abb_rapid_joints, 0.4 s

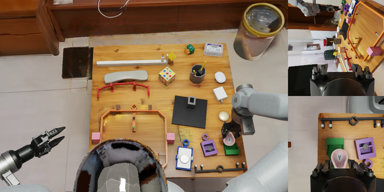R joints 40 42 -130 94 -43 35 -18, 357 -391 51, -11 0 -99, -3 100 0, 45. L joints 26 16 74 -117 45 -12 -42, 308 260 244, 61 -73 -30, -19 23 -95, 66. Camera -64 -32 1318, 44 0 -90, 0 -100 0
T_ROB_R: MoveAbsJ [40.1,41.9,-129.6,93.9,-42.6,35.2,-18.0], vmax, fine, tool0;
T_ROB_R: g_MoveTo 45.3;
T_ROB_L: MoveAbsJ [26.1,15.6,73.8,-116.8,44.7,-11.9,-42.2], vmax, fine, tool0;
T_ROB_L: g_MoveTo 65.8;

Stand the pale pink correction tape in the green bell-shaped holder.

T_ROB_R: MoveAbsJ [41.2,44.0,-133.5,93.0,-43.9,33.7,-13.9], vmax, fine, tool0;
T_ROB_R: g_MoveTo 0.0;
T_ROB_L: g_MoveTo 66.6;
